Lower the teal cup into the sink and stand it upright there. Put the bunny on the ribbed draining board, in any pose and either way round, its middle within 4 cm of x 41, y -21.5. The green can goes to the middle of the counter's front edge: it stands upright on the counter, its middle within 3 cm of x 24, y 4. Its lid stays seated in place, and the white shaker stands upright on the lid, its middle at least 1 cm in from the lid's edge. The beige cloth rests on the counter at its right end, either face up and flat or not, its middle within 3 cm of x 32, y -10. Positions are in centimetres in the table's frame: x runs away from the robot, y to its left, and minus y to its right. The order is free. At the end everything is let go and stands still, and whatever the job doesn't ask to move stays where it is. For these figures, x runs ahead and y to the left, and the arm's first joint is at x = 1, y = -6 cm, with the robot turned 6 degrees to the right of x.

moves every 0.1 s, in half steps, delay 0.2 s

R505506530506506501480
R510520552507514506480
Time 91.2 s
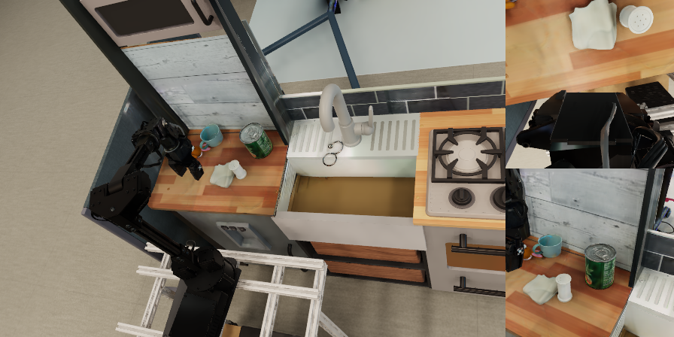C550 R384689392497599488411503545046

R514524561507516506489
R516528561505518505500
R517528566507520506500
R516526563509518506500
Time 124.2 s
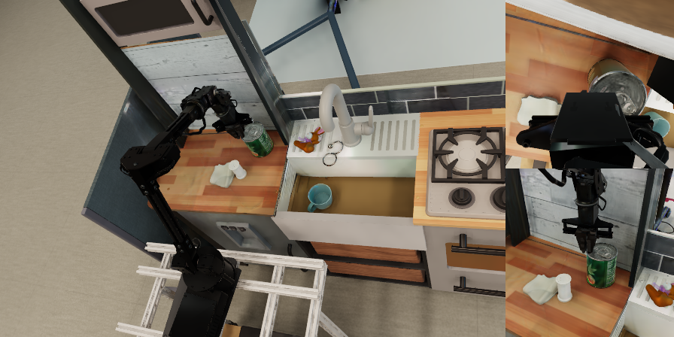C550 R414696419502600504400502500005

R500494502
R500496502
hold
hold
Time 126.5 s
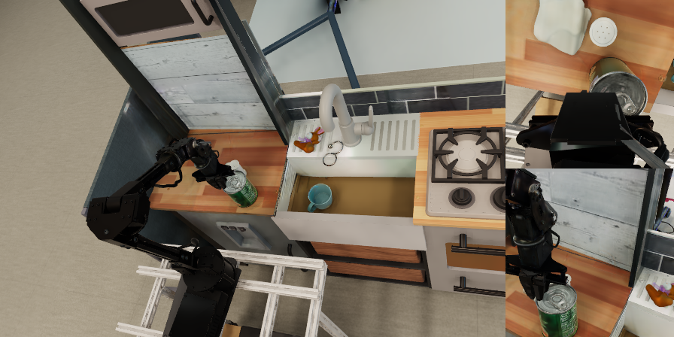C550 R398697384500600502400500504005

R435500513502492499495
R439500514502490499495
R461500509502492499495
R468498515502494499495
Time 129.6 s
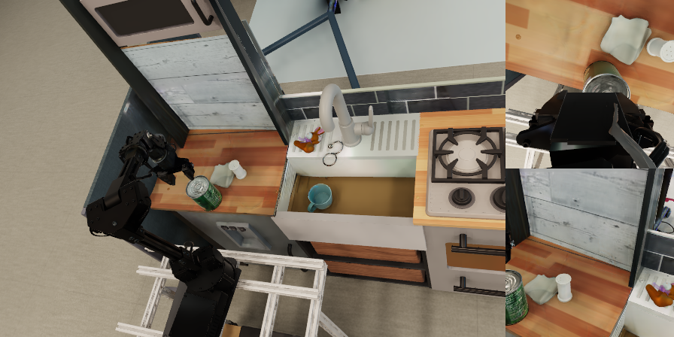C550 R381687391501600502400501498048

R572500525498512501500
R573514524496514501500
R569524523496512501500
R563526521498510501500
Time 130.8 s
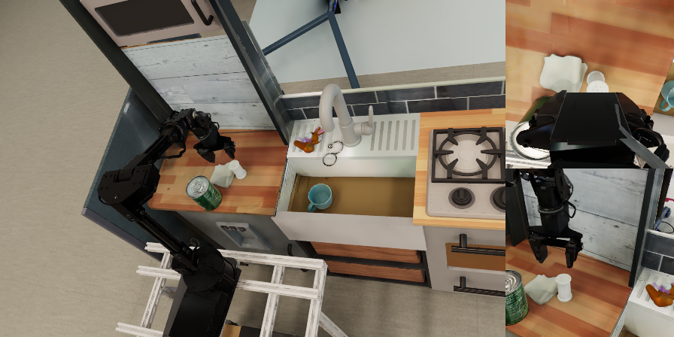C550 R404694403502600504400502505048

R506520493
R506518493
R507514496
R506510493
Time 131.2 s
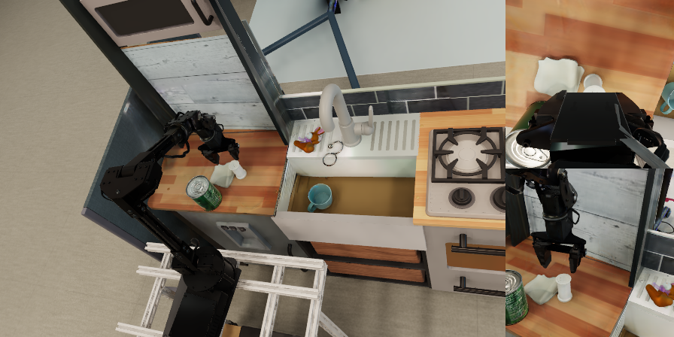C550 R405697403502600503400502506048

R504508493
R501504494
R501504494
R502504492
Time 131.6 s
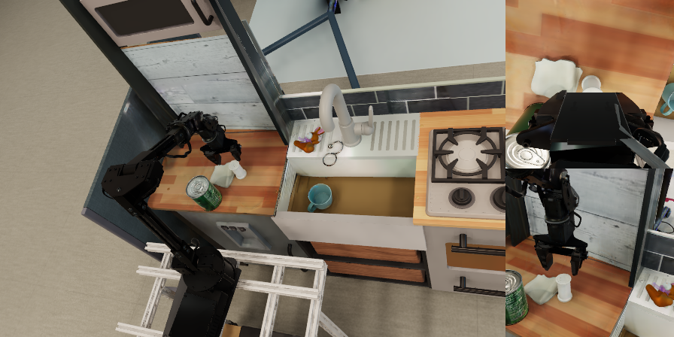C550 R405698403502600503400502506048

R501504494
R501502496
hold
hold
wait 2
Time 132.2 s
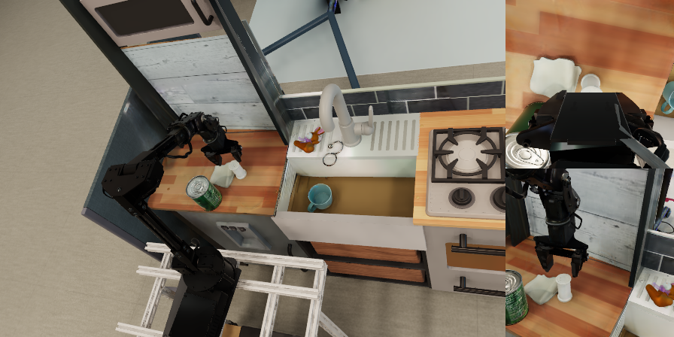C550 R406698403502600502400501507048

hold
R500530498
R500560500
R499558496
R499530496496500499494
R500508500498500500494
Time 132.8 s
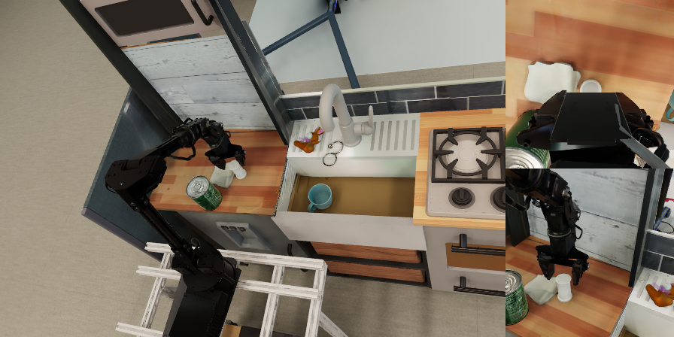C550 R406707403501600502400501507048

R500500502500500500487
R500498502500500500487
R499498504502500499487
R501498504502500499487
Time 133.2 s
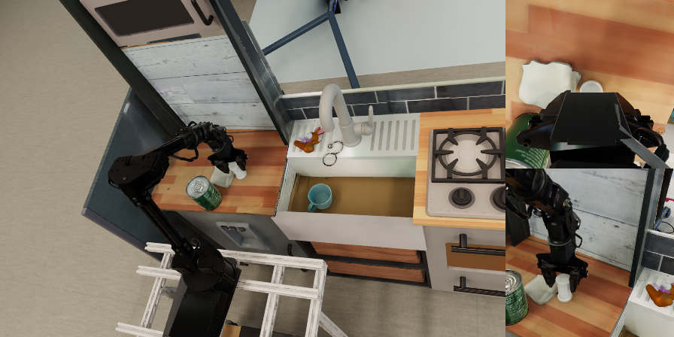C550 R405708402501600501400501507032

R501498502500500500487
R500498502500500500487
R500500500500500500487
R500500500500500500494
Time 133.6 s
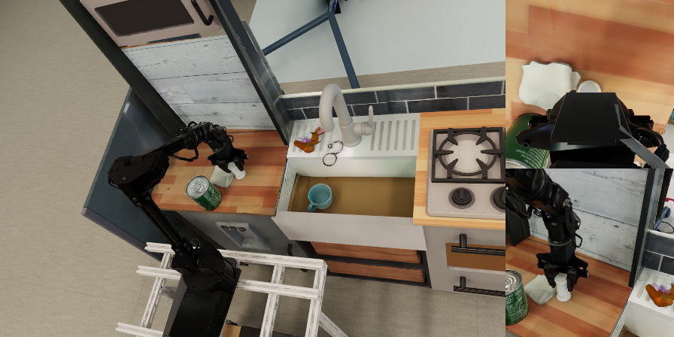C550 R406708402501600502400501507028

R500500500500500500494
R500450500500500500494
R500402500500500500504
R501378506
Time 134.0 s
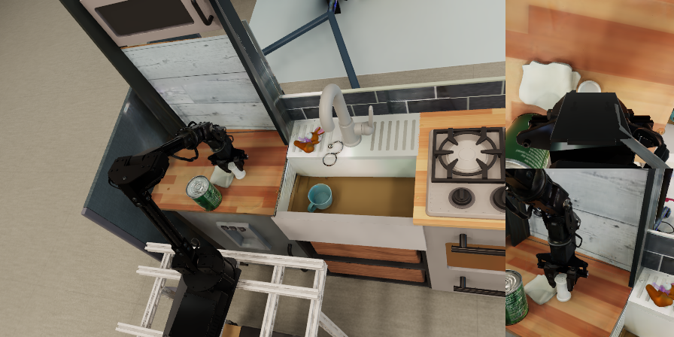C550 R405707400500600496400501507028

R502368511509500498500
R501422506507500498500
R501470506507498498500
R500494500
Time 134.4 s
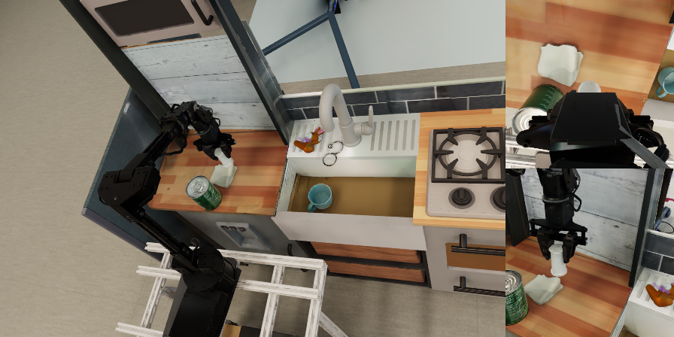C550 R405685402501600500400501507028

R500496502
hold
R500496500
hold
R475496484
R452496468
R452498468
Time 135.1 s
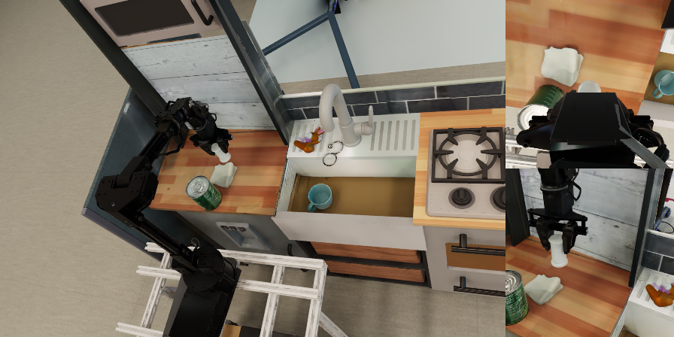C550 R404685401501600500400501509028

R446498467
R442500459
R448500467
R454504470
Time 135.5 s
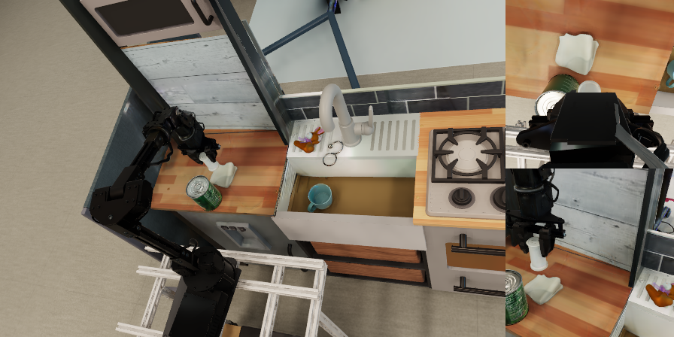C550 R395684394500600499401501510028

R459508472
R465508475
R470506480
R475506484
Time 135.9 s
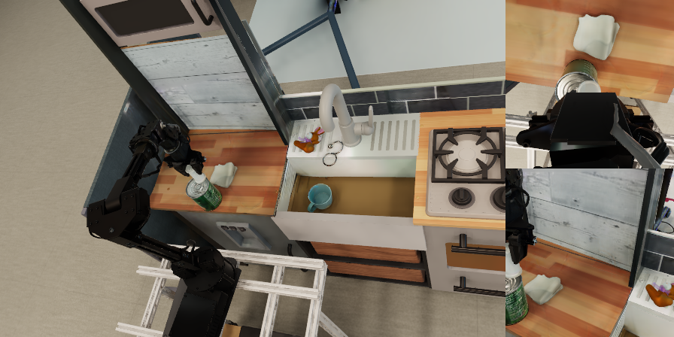C550 R387685389501600499400501509028

R488512491
R495516495
R499518496
R499520498
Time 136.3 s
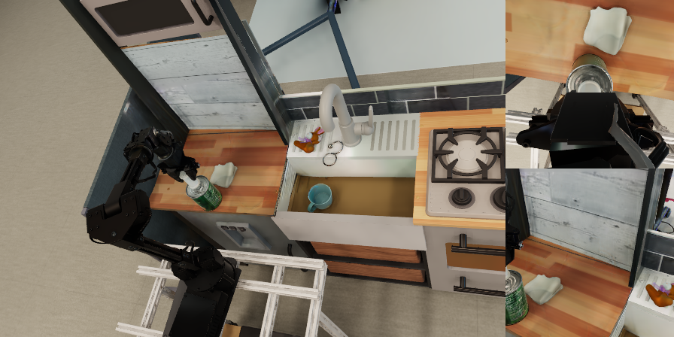C550 R384686388500600500400500508028

R499520496
R501518496
R500512498500500500522
R500508498500500500522
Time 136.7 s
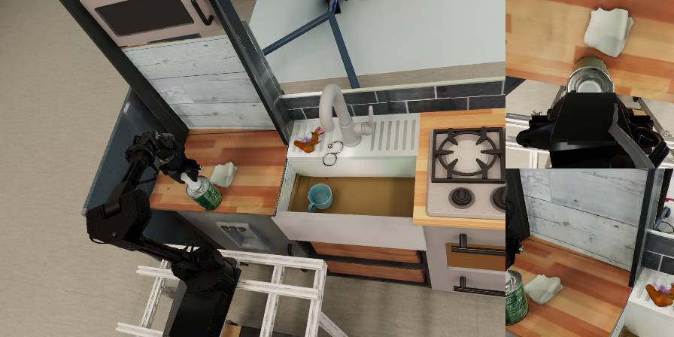C550 R384688388500600502400500508031

R501508496498500500514
R499506496
R499506496
R501506496
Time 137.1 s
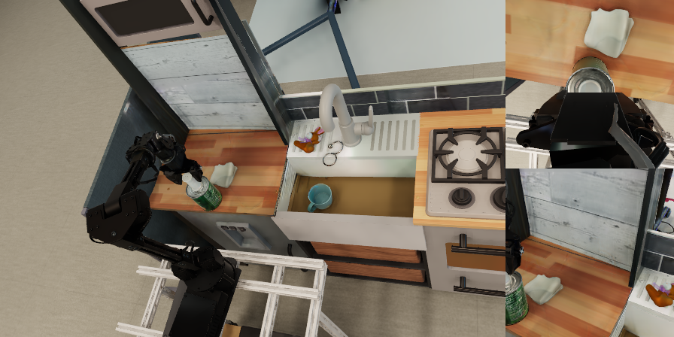C550 R384688388500600503400500508048

R500504498
hold
hold
hold
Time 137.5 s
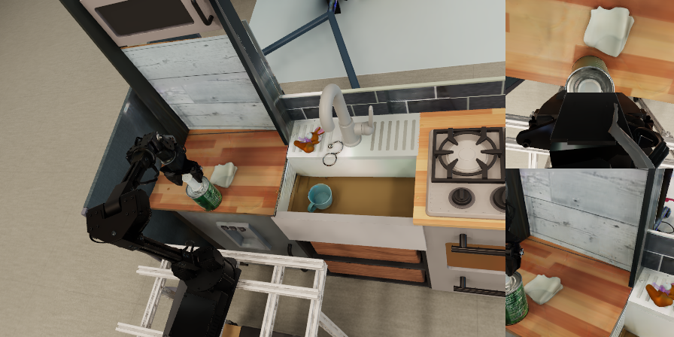C550 R384689388500600502400500508048

hold
R500452500
R500402500
R511426533504500501494
R524472561508500502494
R531500561502502500487
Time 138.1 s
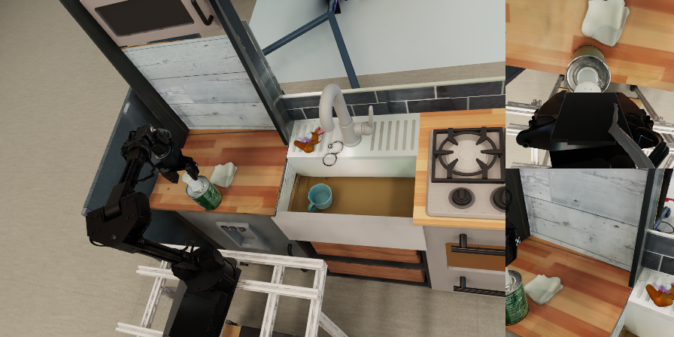C550 R384678388500600501400500508047

R530526555500504500487
R529544550500504500487
R530552546498502500487
R523558534498502500488
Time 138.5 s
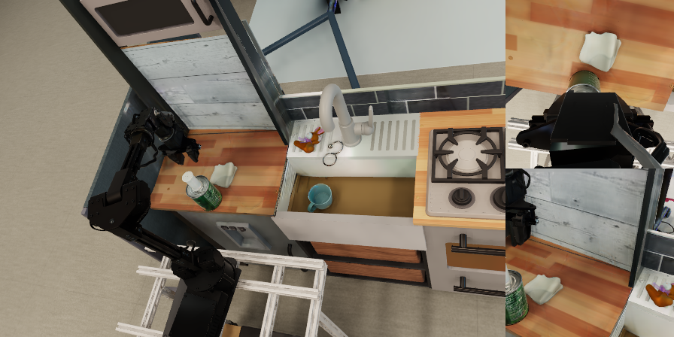C550 R389683399501600501400501507029

R516568520500502500493
R510568511
R509546504
R506538501
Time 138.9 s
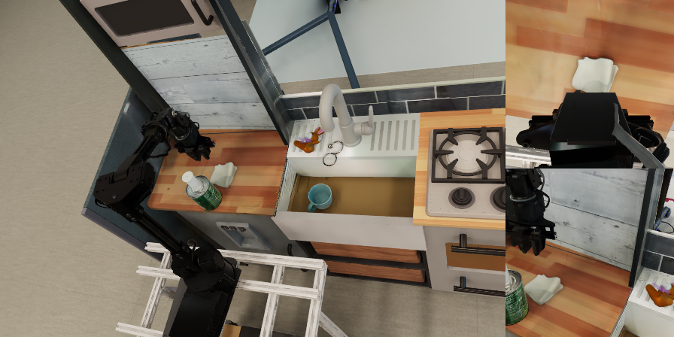C550 R391694405501600504400501507018

R504536499
R505536497
R504530499
R504522499
